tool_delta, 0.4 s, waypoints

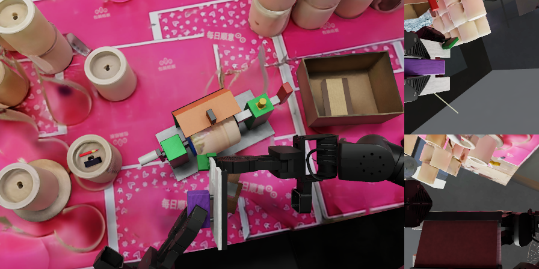R 33 692 109, -99 -12 -8, 14 -91 -39, 0. L -9 655 15, 56 -27 78, 13 -91 -40, 24. Camera 1021, 0 97 25, 100 0 0

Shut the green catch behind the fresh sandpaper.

R474504500500499499500 L500500500500500500476
